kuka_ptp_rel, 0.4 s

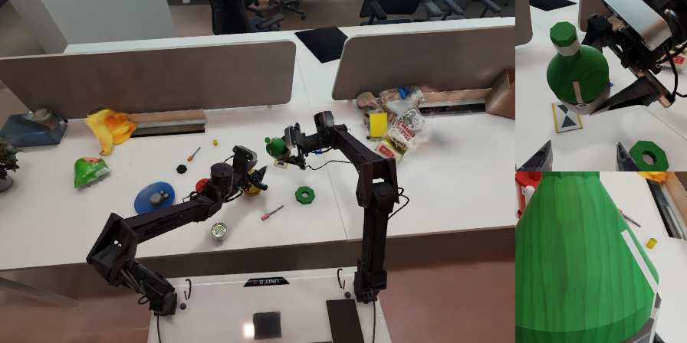R joints 9 117 96 -36 -60 -74, 454 -86 157, 12 89 -43, 96 0 27, 68. L joints -40 87 49 24 3 -6, 359 -8 208, 69 -67 -27, -66 -74 15, 38. Camera -153 14 913, 57 -2 -82, -6 -100 -2

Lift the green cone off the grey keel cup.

R: PTP_REL {A1 -0.04, A2 0.18, A3 0.17, A4 -0.02, A5 -0.04, A6 -0.03}
R: GRIP(26.4)
L: PTP_REL {A1 0.13, A2 2.26, A3 5.19, A4 2.59, A5 -3.36, A6 -2.79}
L: GRIP(39.1)
